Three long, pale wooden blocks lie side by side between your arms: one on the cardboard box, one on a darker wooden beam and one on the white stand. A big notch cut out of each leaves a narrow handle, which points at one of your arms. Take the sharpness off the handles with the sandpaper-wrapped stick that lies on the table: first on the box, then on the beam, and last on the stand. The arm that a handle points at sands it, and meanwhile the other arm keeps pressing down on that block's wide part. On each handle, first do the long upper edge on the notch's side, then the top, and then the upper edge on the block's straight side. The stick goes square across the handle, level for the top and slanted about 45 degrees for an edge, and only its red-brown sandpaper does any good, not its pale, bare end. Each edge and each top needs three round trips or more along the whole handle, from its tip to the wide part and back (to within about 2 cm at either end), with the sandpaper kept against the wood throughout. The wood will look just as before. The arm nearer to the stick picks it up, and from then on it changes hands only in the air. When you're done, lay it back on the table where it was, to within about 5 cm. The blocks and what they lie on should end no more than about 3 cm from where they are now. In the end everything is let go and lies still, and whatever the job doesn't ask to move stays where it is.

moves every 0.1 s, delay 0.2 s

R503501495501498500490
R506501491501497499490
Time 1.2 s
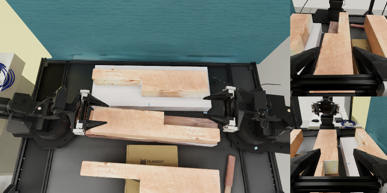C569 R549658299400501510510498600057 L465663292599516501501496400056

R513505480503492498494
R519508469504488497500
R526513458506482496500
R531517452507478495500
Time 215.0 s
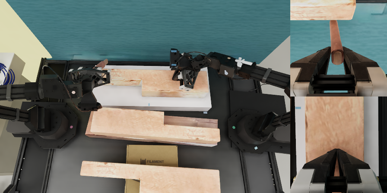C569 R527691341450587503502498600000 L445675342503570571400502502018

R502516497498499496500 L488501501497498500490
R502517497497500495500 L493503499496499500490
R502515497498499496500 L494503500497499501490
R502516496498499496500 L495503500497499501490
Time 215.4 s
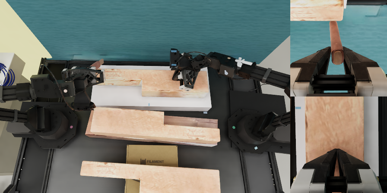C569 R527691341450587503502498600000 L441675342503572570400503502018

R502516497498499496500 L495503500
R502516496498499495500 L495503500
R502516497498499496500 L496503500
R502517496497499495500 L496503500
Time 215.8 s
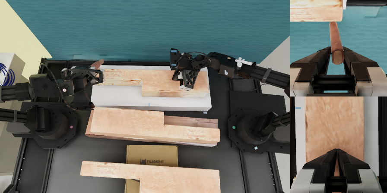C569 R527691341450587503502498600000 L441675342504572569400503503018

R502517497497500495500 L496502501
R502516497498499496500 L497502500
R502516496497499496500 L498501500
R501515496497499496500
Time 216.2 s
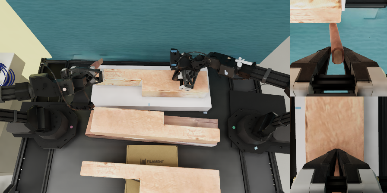C569 R527691341450587503502498600000 L440676342503574568400502501018

R502516497498499496500
R502516496498499496500
R502516497498499495500
R502516497498499495500
R502516497498499496500 L504498502496500500490
R501516497498499496500 L507495505491500500490
R502516496497499495500 L518495503492499499490
R502516497498499496500 L527497500495499498490
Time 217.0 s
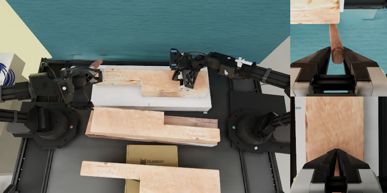C569 R527691341450586503502498600000 L440676342501577564400501501018

R502516497498499496500 L539498497497501498490
R502516497498499496500 L546498495498502498490
R502515498498500496500 L554496494498502497490
R502516496497499495500 L559495494499502497490
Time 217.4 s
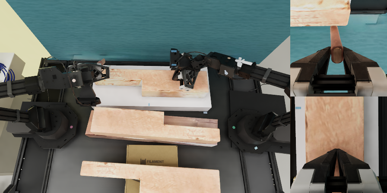C569 R527691341450586503502498600000 L449677343498580559400499499018

R502516497498499496500 L562494495499501496490
R502516497498499496500 L563492496499501496490
R502516497498499495500 L561492497499502497490
R502516496497499495500 L560490497499502496490
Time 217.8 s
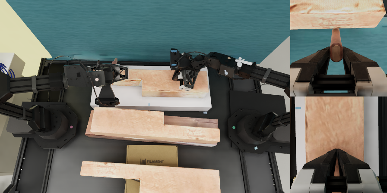C569 R527691341450586503502498600000 L467678343499582557400499499018

R502516496497499496500 L554490497499501496490
R502515497498499496500 L550489496499501496490
R502516497498499496500 L541488498499502497490
R502516496498499496500 L536486498499502496490
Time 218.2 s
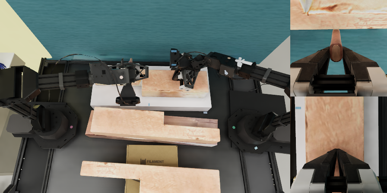C569 R527691341450586503502498600000 L485678343498584555400499498017

R502516497498499495500 L525486499497502496490
R502516497498499495500 L518484500496502496490
R502516497498499496500 L505485500496501496490
R502516497498499496500 L496487501496500496490
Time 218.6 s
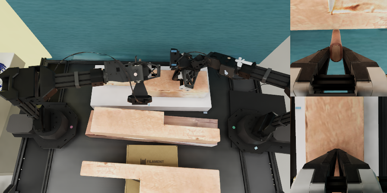C569 R527691341450586503502498600000 L493677343499586551400499500018

R502516497498499495500 L485489499497500496490
R502515496498499496500 L475488499498500496490
R502516496497499496500 L466490497499501496490
R502517496497499495500 L460490497499501496490
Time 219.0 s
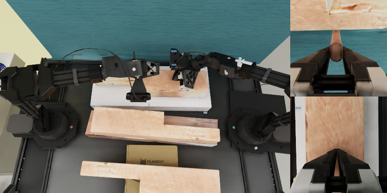C569 R527691341450586503502498600000 L488677344499589547400499500018

R502516497498499495500 L454491498499501496490
R502517496498499495500 L450492499499500497490
R502516497498499496500 L448492500499500497490
R502516497498499496500 L448494499499500497490
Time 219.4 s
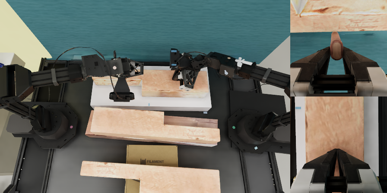C569 R527691341450586503502498600000 L472677343499590544400499500018

R502515497498499496500 L450494499499500497490
R502516496497499495500 L453496499499500497490
R502515497498499496500 L459497499499500497490
R502516497498499496500 L463498498
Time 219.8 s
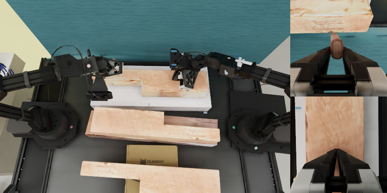C569 R527691341450586503502498600000 L453676342500591542400500500018

R502516497498500496500 L472497499499501498490
R503516497498499495500 L478498499498500498490
R502517496497499495500 L489496502496500498490
R502517497497499495500 L496493504494500499490
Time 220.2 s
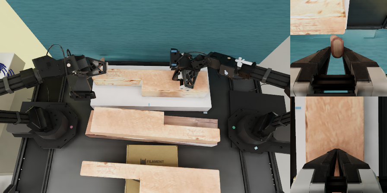C569 R527691341450586503502498600000 L442676342501592540400501500018

R501516496498499496500 L507495503494499499490
R502516497498499496500 L516496500496499498490
R502516497498499495500 L529497498498500498490
R502515497498500496500 L538497498498501498490
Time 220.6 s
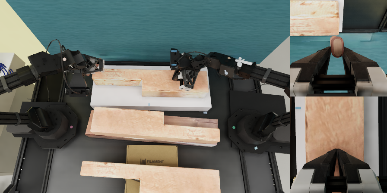C569 R527691341450586503502498600000 L441676342500594533400500499018

R502516497498499496500 L547496497498502498490
R502516497498499495500 L552495497499501497490
R502517496497499495500 L557493497499501497490
R502516496498499496500 L561492496499501497490
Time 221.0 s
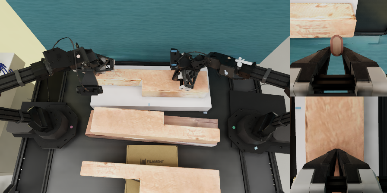C569 R527691341450586503502498600000 L453677342499596530400499499018

R502516497498499496500 L561492497499501497490
R502516497498499495500 L561492497499501497490
R502516497498499495500 L558491497499501496490
R502515496498499496500 L555490497499501496490
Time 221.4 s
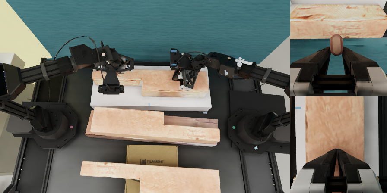C569 R527691341450586503502498600000 L472677343498596527400499499018

R502516497498499496500 L548490497499500496490
R502516497498499496500 L543489496500501496490
R502516497497499495500 L534488497499501496490
R502517496497499495500 L526485499497501496490
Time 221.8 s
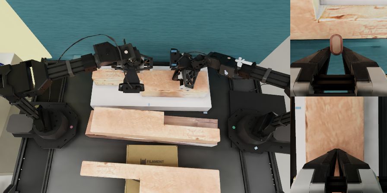C569 R527691341450586503502498600000 L488678343499597524400499499017

R502516497498499496500 L515484500496500496490
R502516497498499495500 L507486500495500497490
R502516497498499495500 L495487500496500496490
R502515497498499496500 L487489499497501496490
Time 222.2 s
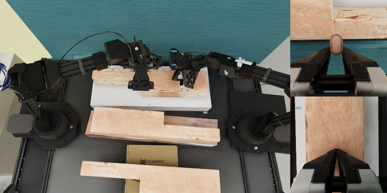C569 R527691341450586503502498600000 L493677343498598519400499499017

R502516497498499495500 L475489498498501496490
R502516497498499496500 L467489497498500496490
R502515497498499496500 L458489497499500496490
R502515497498499496500 L454490497499500497490
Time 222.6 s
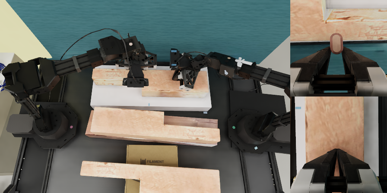C569 R527691341450586503502498600000 L485677343499599514400499499018

R502516497498500495500 L451490498499500496490
R502516497498499495500 L448492498499500497490
R502516496498499496500 L448492499499500497490
R502516497498499496500 L449494498499500497490
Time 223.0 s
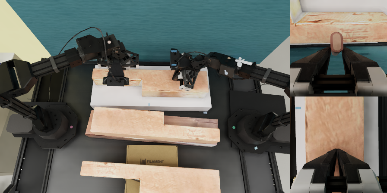C569 R527691341450587503502498600000 L467676342499599511400499500018

R502516497497499495500 L453495499500500497490
R502516497498499495500 L457496499500499497490
R502515497498499496500 L464496499499499497490
R502516497498499496500 L469497499
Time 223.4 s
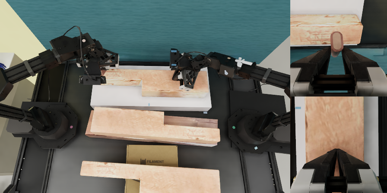C569 R527691341450587503502498600000 L450676342500600508400500500018

R502516497498499496500 L479498498499500498490
R502516496498499495500 L487498498499500499490
R502517496497499495500 L495499497498500499490
R502516497498499496500 L498499497497500499490
